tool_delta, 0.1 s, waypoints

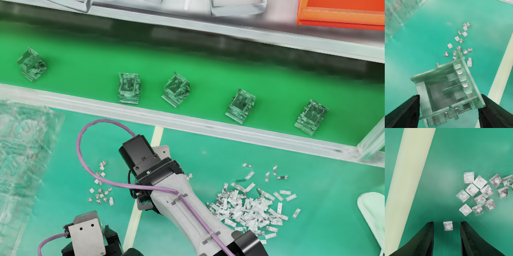R -68 934 265, -3 98 19, 99 0 16, 23. L -194 857 159, -23 63 74, 95 0 30, 51. Camera 948, 0 91 42, 100 0 0

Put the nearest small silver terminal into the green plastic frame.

R501499502500500501499 L500500500501501500494
